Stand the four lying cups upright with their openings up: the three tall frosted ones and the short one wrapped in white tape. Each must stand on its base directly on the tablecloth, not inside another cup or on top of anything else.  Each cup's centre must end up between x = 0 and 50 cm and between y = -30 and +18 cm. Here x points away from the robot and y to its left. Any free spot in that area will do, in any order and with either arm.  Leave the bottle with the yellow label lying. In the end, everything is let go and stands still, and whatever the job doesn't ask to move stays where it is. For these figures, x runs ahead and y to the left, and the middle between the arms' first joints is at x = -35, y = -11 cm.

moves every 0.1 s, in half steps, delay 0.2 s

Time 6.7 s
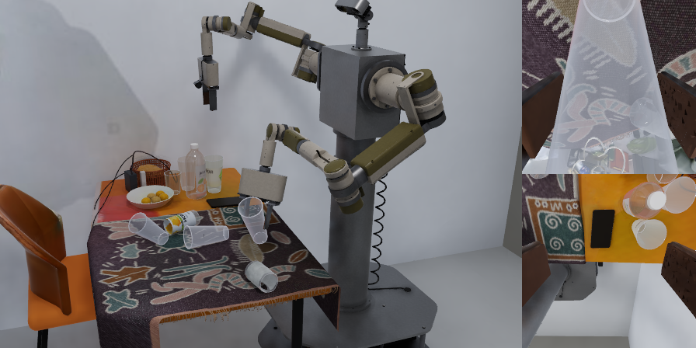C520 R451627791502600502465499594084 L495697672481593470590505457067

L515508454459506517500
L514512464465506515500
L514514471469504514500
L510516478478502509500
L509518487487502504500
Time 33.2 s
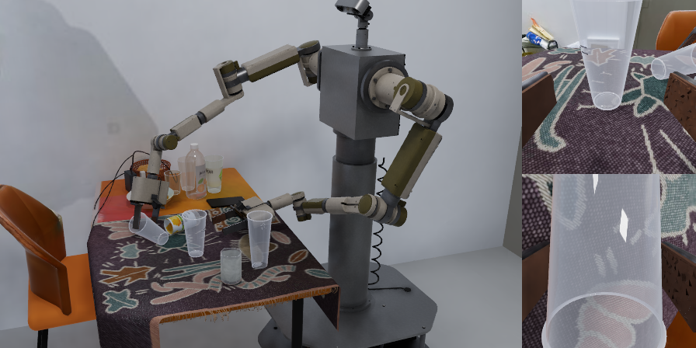C520 R398718710486591460443460429072 L464704688413517455454500589085

R492458494494482508500
R483450493483470520500
R475452487473462529500
R472458492471464536500
R471460488471468542500
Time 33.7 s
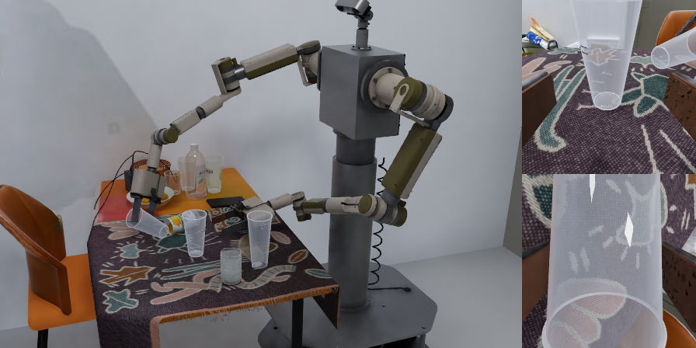C520 R396709706485584449462447424072 L464704688413517455454500589085

R473464487473472550500
R469466487475478554500
R473472487479486556500
R473472487484494559500
R482480489494500562500
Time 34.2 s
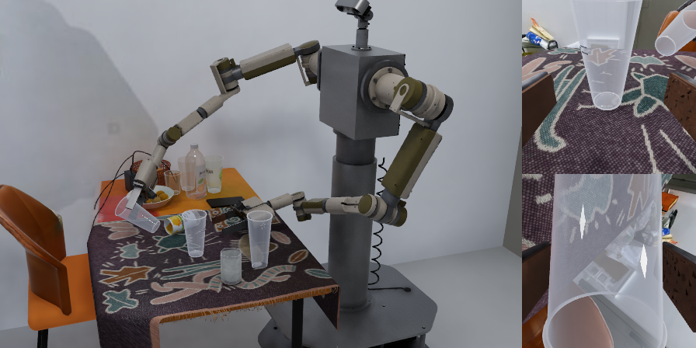C520 R388698701468557424514423437072 L464704688413517455454500589085

R483484493498508563500
R497490490504506549500
R500500500511512530500
R496496501514518540500
R499498502527522546500
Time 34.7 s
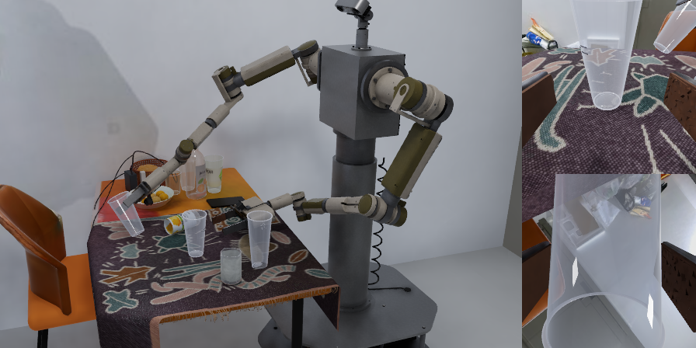C520 R382693700443531424550441437072 L464704688413517455454500589085

R513508500539522545500
R511508503540522534500
R514512504544522526500
R511514501532516517500
R511516497521508508500
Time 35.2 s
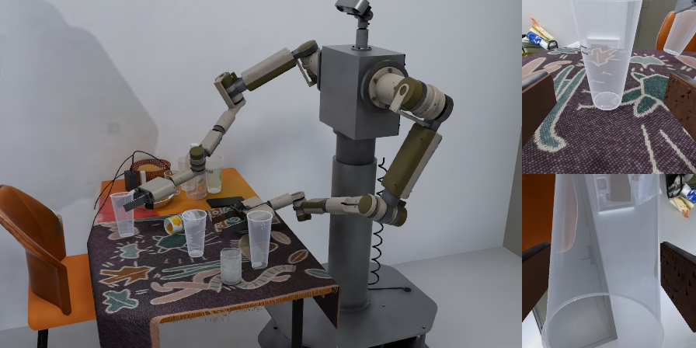C520 R382693702418524448550485415072 L464704688413517455454500589085

R504510501511504503500
hold
hold
hold
R500508500
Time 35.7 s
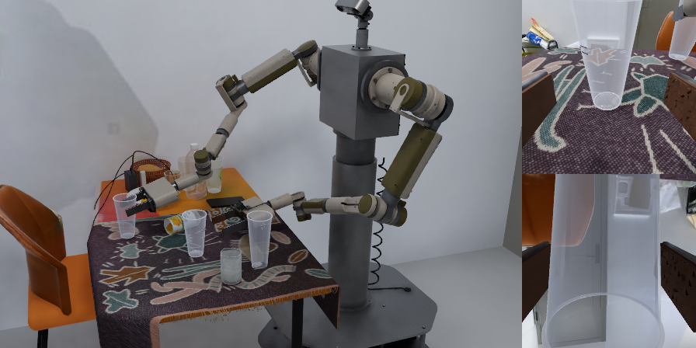C520 R383695702414526456546501411072 L464704688413517455454500589085

R500516500
R502520499
R502518499
R500514500
R500510500
R500504500
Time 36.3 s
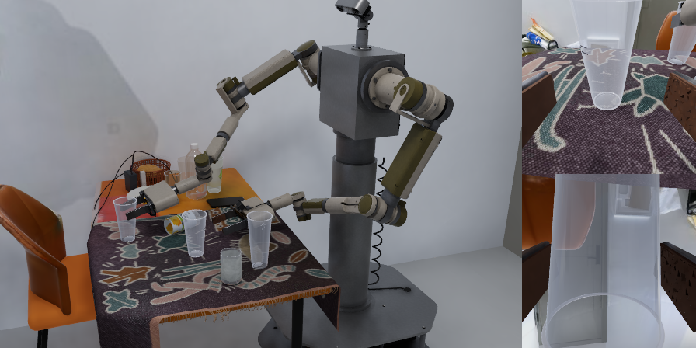C520 R383699703414526456545500411072 L464704688413517455454500589085

R502502499
hold
hold
R500500500500500500514
R500500500500500500513
R500500500500500500505
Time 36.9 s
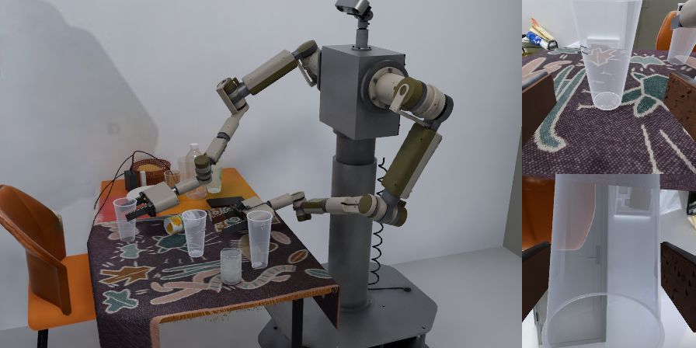C520 R383699703414526456545501411076 L464704688413517455454500589085

hold
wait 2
R512486507
R526474511
R540452530
R549434546
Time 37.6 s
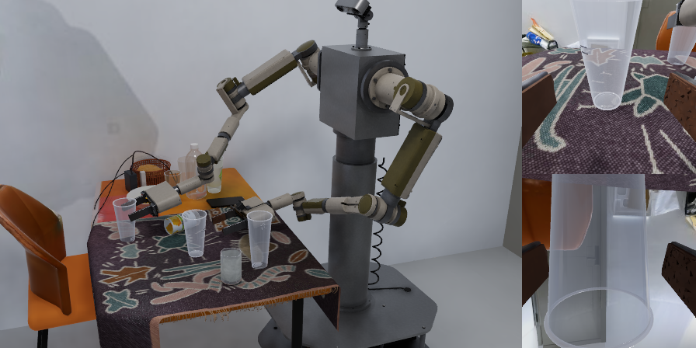C520 R386698702414526456546500411084 L464704688413517455454500589085

R537420566
R521414582
R505418586
R499426580
R501446558
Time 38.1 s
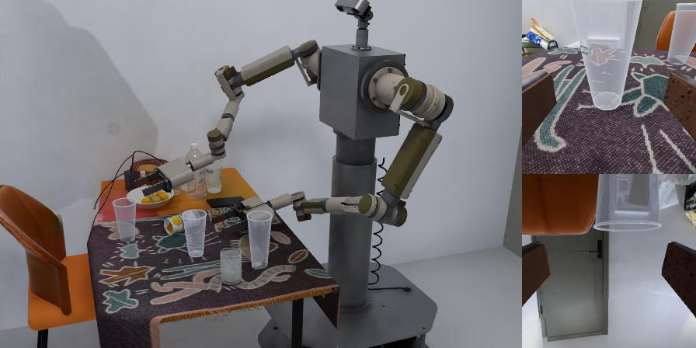C520 R396679717414526455546500411084 L464704688413517455454500589085

R504460541
R503480518
R499494504
hold
hold
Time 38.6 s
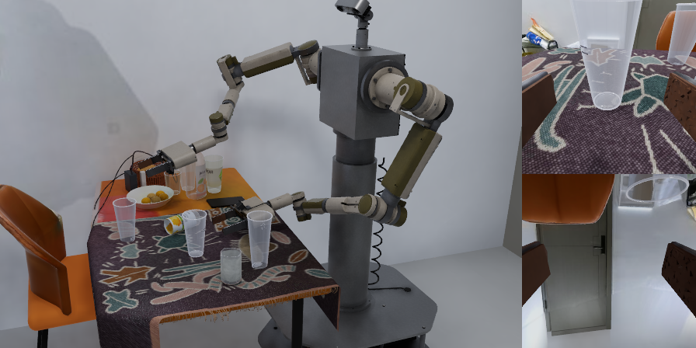C520 R397669728414526455546500411084 L464704688413517455454500589085

hold
hold
hold
hold
hold
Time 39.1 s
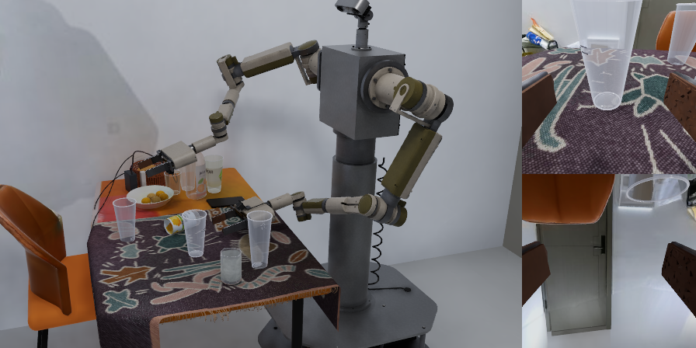C520 R397669728414526456546500411084 L464704688413517455454500589085

hold
hold
hold
hold
hold
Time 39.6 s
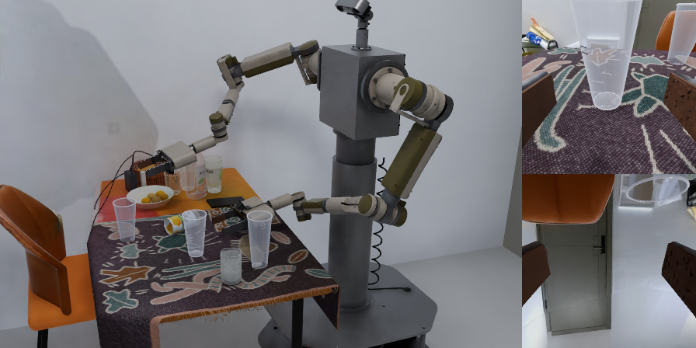C520 R397669728414526456546500411084 L464704688413517455454500589085

done
